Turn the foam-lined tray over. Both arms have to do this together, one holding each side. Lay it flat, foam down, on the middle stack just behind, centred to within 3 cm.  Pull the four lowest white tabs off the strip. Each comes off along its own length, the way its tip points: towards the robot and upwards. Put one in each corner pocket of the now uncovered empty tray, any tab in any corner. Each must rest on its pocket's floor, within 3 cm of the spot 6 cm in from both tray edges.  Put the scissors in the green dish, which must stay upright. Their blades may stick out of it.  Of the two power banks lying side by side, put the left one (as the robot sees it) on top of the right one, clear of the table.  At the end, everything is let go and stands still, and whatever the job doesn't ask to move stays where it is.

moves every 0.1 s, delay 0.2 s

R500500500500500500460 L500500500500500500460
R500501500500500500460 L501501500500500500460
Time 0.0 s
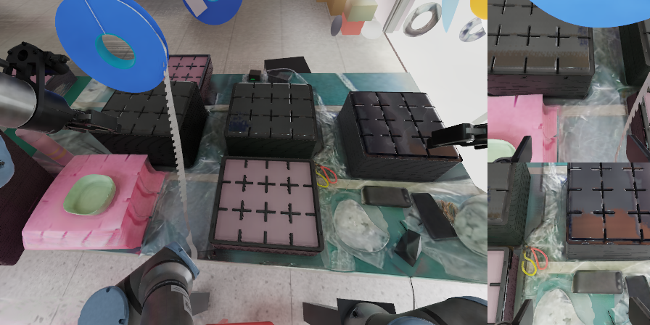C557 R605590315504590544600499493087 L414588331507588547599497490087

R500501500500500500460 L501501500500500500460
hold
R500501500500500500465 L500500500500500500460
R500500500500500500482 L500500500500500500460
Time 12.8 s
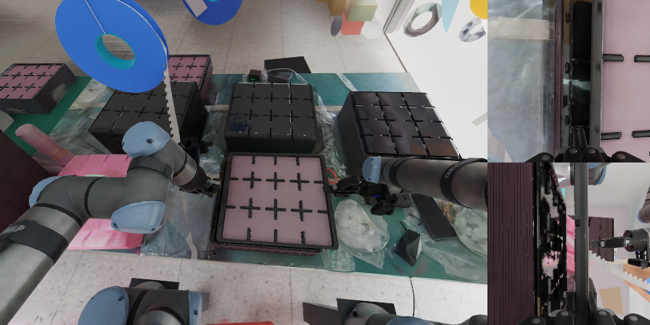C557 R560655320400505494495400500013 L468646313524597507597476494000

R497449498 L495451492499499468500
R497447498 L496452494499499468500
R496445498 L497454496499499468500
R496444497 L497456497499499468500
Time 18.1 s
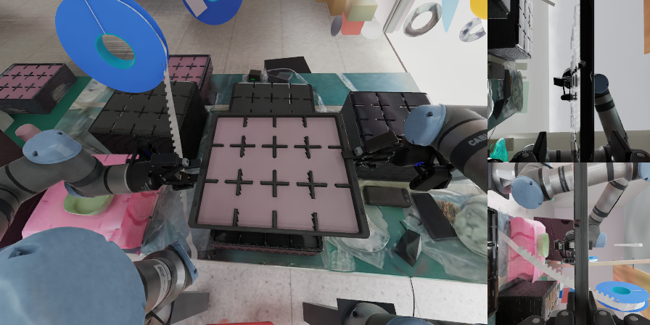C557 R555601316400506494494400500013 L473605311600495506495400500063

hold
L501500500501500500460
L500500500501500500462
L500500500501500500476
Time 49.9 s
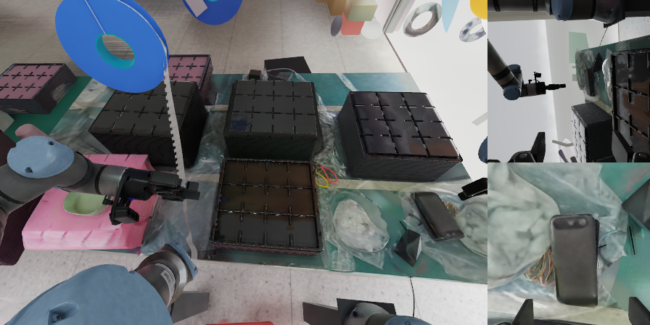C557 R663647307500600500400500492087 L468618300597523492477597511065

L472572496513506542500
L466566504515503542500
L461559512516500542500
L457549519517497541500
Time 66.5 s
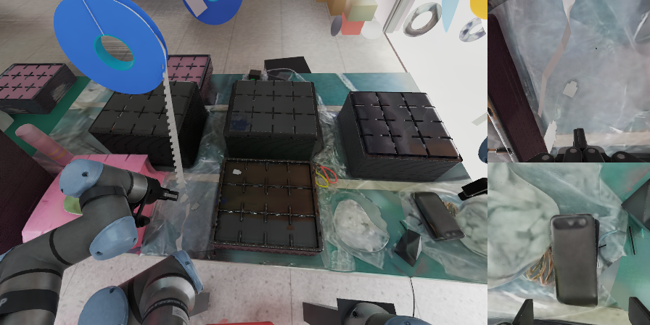C557 R663647307500600500400500492087 L437655316523594527405516528000

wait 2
L495491488
L490482477
L484471464
L480463455
L501456462
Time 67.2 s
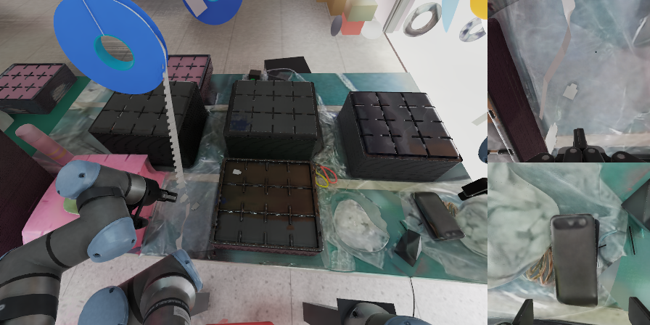C557 R663647307500600500400500492087 L436654313523594526405516528000

L523451472
L546449485
L562447494
L551460498
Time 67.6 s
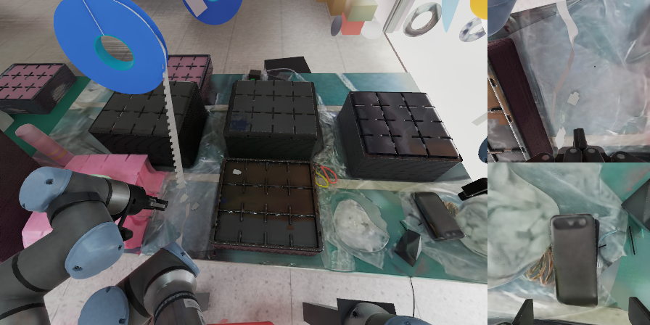C557 R663647307500600500400500492087 L435644304523594526405516528000

L537472500
L522484500
L511491501
L505495501
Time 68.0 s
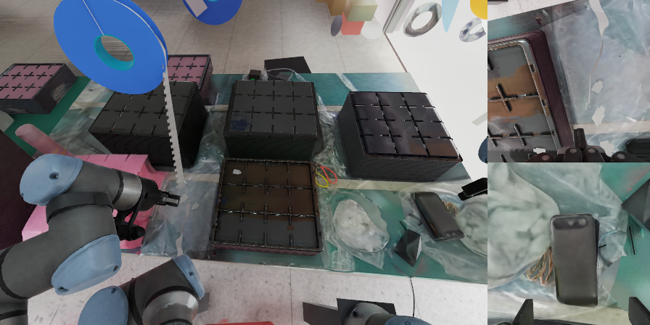C557 R663647307500600500400500492087 L447634303523594526405516528000

L502497501
hold
hold
hold
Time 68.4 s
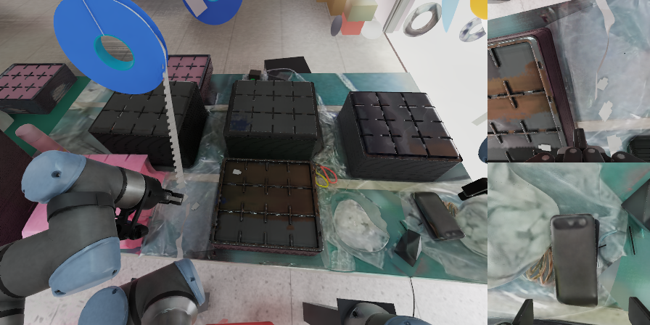C557 R663647307500600500400500492087 L450632304523594527405516528000

hold
hold
L496506500501502497514
L492510500502503493507
L490514500503504490507
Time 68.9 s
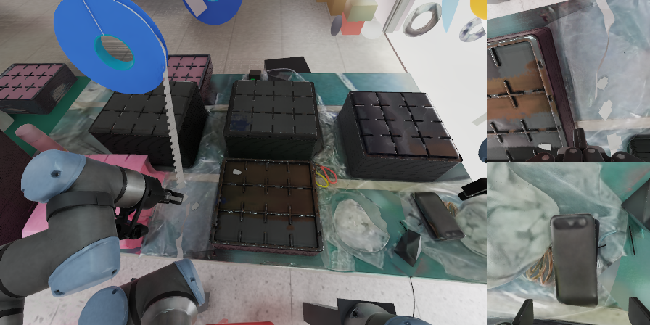C557 R663647307500600500400500492087 L449632304523594527405515528000

L488516501504504489507
L488517501504505487505
L487517502505505487500
L487518502505505486507
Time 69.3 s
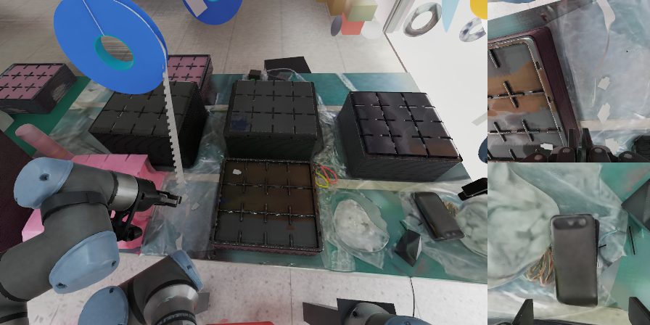C557 R663647307500600500400500492087 L447635304530591528407521531008

L487517502505505487507
L487517502505505486509
L487517502505505486507
L487517502505505486507
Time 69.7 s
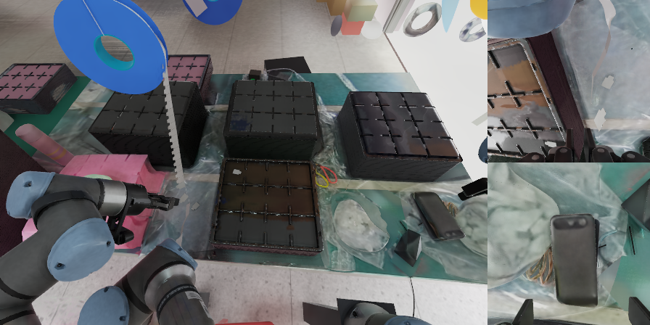C557 R663647307500600500400500492087 L444639304541586530412530536013

L487516501505504487507
L490512501503503490500
L491512501503503491507
L492512501503503491507
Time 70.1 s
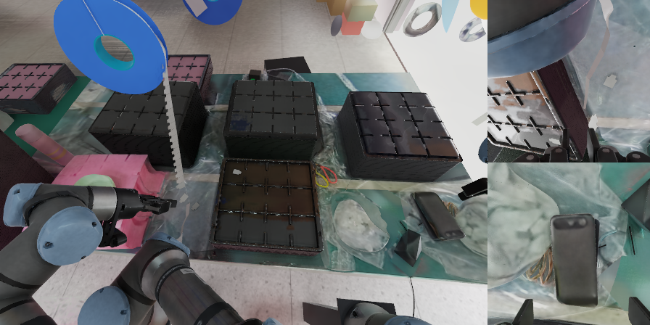C557 R663647307500600500400500492087 L440643305551580531417538541020

L493512502503503491507
L493512502503503491506
L494511502502503492500
L494511501502503493500
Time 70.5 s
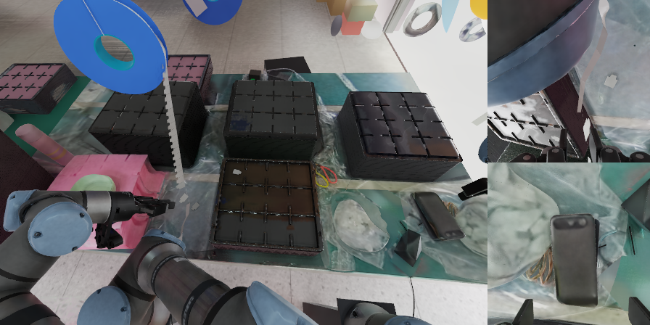C557 R663647307500600500400500492087 L438646305559575532421543545027

L495510501502502493500
L496508501502502495500
L498507502502502495500
L500506502501502495500
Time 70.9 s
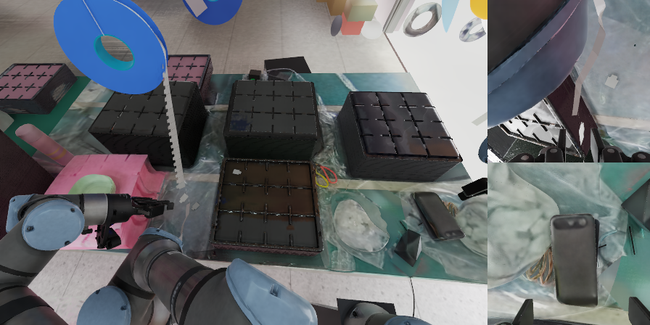C557 R663647307500600500400500492087 L436648305563571532425546547027

L501506503501502495500
L502506503501501495500
L503506503501501496500
L503505503501501496500
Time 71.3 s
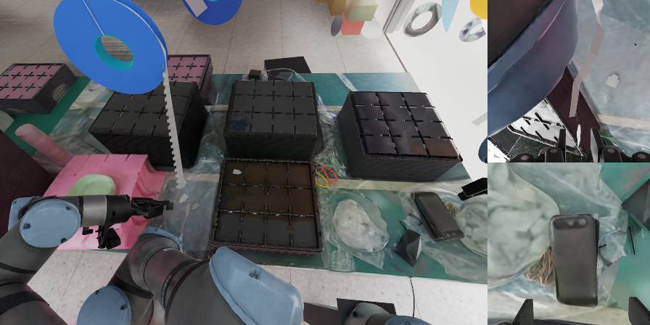C557 R663647307500600500400500492087 L436650306566568532427548549027

L503505503501501497500
L503504502501501497500
L503504502501501497500
L503504502501501497500
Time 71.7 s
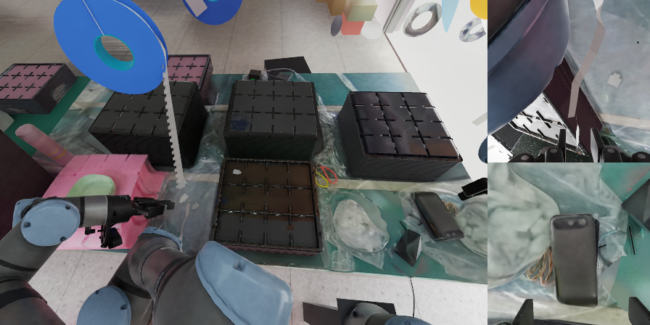C557 R663647307500600500400500492087 L436651307569565532429550550027

L503504502501502497500
L503504502501502497500
L503504502501502497500
L503504502501501497500
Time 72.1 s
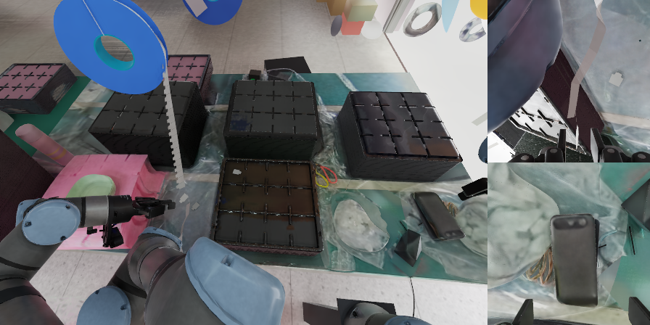C557 R663647307500600500400500492087 L437652307570563532431551551027

L503503502501501497500
L502503502501501497500
L502503502
L502503501
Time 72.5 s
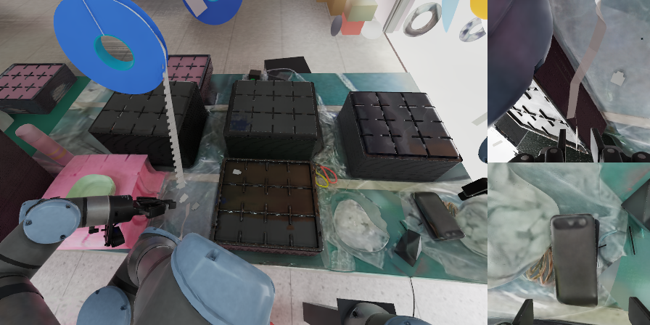C557 R663647307500600500400500492087 L437652308572561532433552552027

L502502501
L502502500
hold
hold
